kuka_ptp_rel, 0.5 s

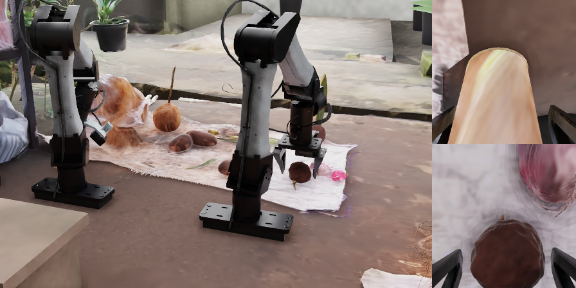R joints -16 94 51 -40 -2 -11, 279 -293 29, 12 -1 -99, -8 -100 0, 84. L joints 21 84 45 -53 -23 85, 171 357 54, -18 35 -92, -91 -42 2, 83. Camera -894 -436 524, 90 29 -34, 31 -95 1

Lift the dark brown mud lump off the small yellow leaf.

R: PTP_REL {A1 0.08, A2 0.02, A3 -0.48, A4 0.78, A5 0.21, A6 0.27}
R: GRIP(43.5)
L: PTP_REL {A1 0.53, A2 0.51, A3 -1.11, A4 1.91, A5 -0.01, A6 0.63}
L: GRIP(82.0)
